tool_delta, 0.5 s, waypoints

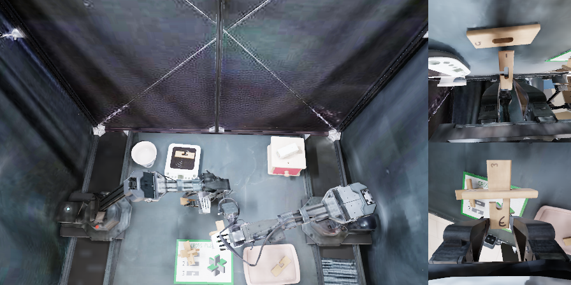R 44 1062 105, -27 96 0, 94 27 22, 27. L -117 1190 287, -72 68 -13, 16 -1 -99, 28. Camera 1257, 0 90 43, 100 -1 0

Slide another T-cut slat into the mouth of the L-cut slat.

R500500500500500500473 L487504487501531501472
